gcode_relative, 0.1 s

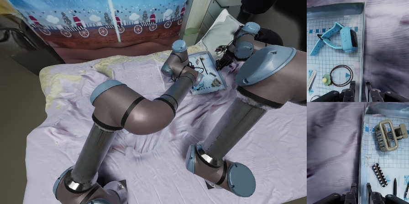R 639 -579 89, -1 4 -100, 2 100 4, 20. L 640 -324 64, -2 -38 -92, 1 92 -38, 20. Camera 163 37 785, 40 -9 -91, -21 -98 0

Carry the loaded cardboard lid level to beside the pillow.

T1 G91 G1 X0.3 Y-0.5 Z10.4 A0.0 B0.0 C0.0 S20.1
T2 G91 G1 X0.1 Y4.1 Z9.3 A0.0 B0.0 C0.0 S20.1
